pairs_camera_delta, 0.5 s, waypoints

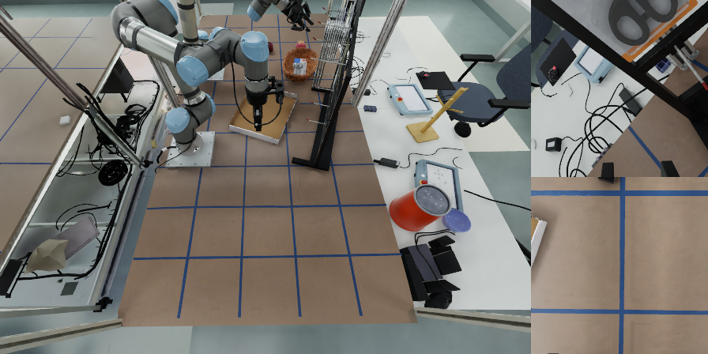R -27 -222 855, 1 48 88, 2 88 -48, 88. L 237 -809 1135, 80 28 53, -46 86 23, 30. Camera 997, -1 -48 -87

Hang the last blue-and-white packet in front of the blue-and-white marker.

R: position x=-1 y=+1 z=+0 rotation rx=+0.1 ry=-0.1 rz=+0.1 | L: position x=-99 y=-114 z=+145 rotation rx=+6.7 ry=-16.0 rz=+14.6 grip=+1
